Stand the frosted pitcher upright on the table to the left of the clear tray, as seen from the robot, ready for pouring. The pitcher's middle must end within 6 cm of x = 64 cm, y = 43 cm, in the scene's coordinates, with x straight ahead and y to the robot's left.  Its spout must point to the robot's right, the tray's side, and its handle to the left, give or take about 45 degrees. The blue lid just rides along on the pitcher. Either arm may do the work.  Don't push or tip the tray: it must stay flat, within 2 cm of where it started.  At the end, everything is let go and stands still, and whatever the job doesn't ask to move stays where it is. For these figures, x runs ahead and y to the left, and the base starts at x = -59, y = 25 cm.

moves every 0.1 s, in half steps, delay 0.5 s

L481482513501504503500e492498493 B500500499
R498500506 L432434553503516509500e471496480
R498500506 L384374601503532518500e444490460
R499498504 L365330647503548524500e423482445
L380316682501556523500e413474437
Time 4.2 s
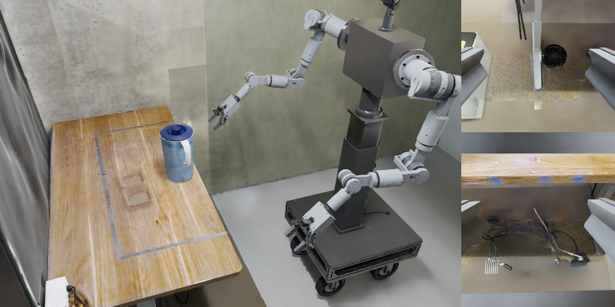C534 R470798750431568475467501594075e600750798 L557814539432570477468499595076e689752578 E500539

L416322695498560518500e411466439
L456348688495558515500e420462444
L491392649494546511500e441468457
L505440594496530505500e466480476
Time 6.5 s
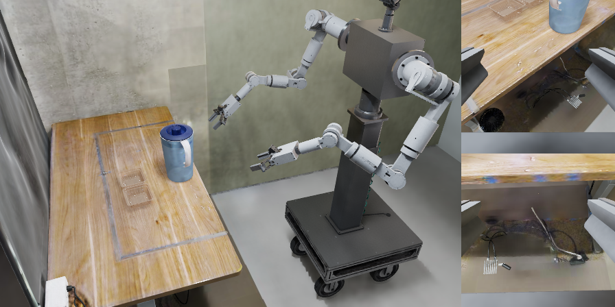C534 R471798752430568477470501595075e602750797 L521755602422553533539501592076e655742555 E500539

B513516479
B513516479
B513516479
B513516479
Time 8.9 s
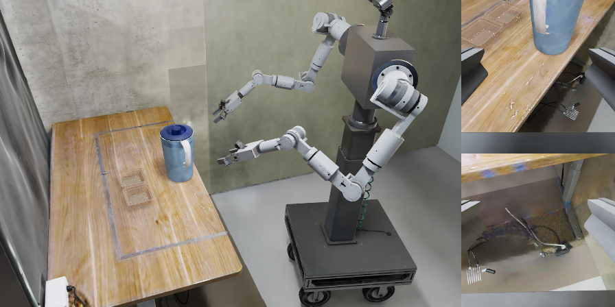C534 R473798772427568493492501600075e612750786 L489755614431553549559501581076e609742539 E500539

B513516479
B513516479
B513516479
B513516479
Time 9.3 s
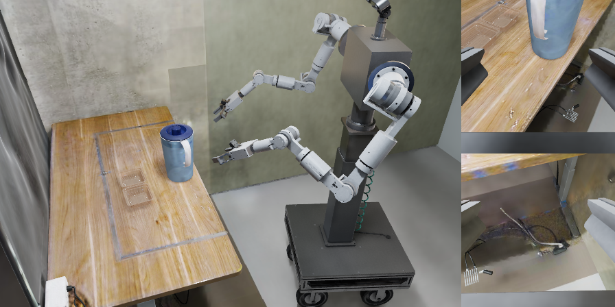C534 R474798775427568496495501600075e613750784 L484755617433553552562501578076e601742537 E500539

B513516479
B513516479
B513517479
B512517479
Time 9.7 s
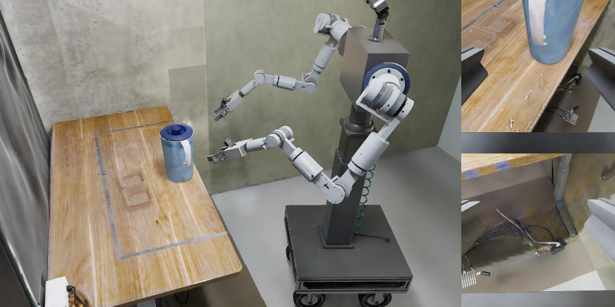C534 R475798778427568499499501600075e614750782 L479755620435553554565501576076e593742535 E500539

B512517479
B512516479
B513516479
B513516479
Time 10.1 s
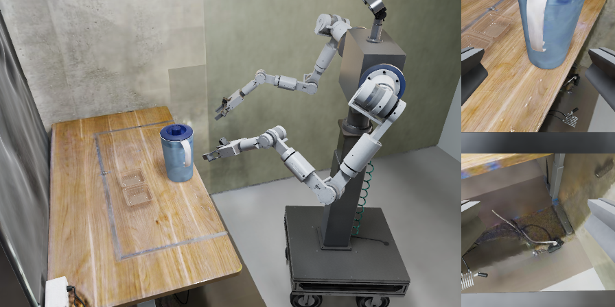C534 R476798781427568502503501600075e615750780 L474755623437553557568501574076e585742534 E500539

B513516479
B513517479
B512517479
B512517480
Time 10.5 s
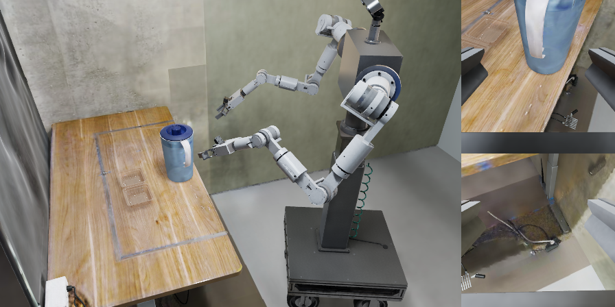C534 R478798784427568504507501600075e617750778 L469755626439553559570501571076e577742533 E500539

B512516479
B513516479
B513516479
B513516479
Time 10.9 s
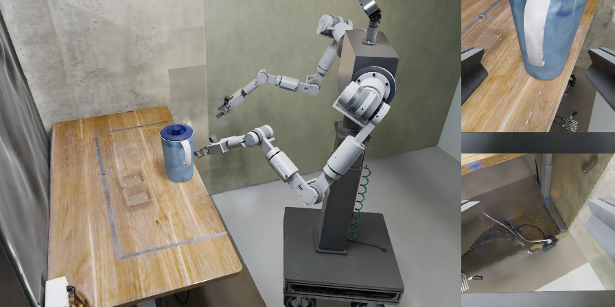C534 R479798787427568507510501599075e618750776 L465755629442553561573501568076e568742533 E500539

B513517479
B512517479
B509513485
B506509490
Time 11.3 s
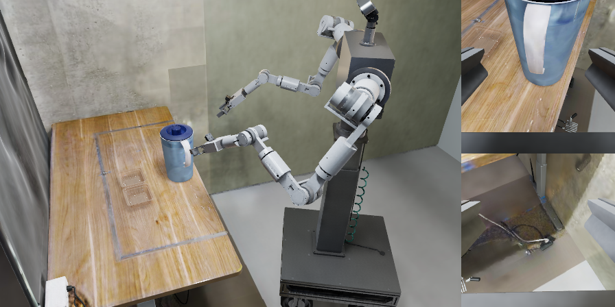C534 R481798790427568510514501599075e619750773 L460755633444553563576501566076e560742532 E500539

B503505494
hold
hold
hold
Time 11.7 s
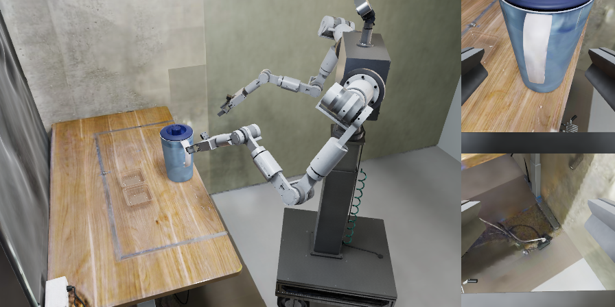C534 R482798793428568513518501598075e619750771 L456755636446553565578501563076e553742532 E500539

hold
hold
L495506505495502497500
L490512510490504492500
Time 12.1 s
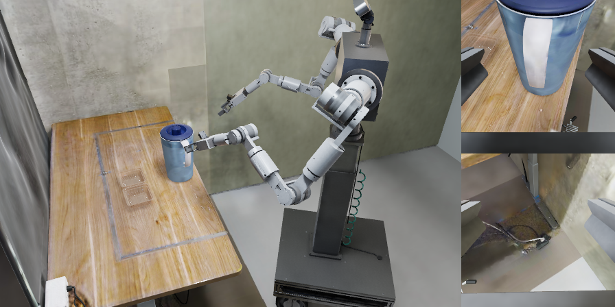C534 R483798794428568513519501598075e620750771 L455755637447553566578501562076e550741533 E500539

L486512513488506490500
L485512515486508491500
L483512516486508491500
L486506513491504494500
L488508513491504494500
L487514515490506492500
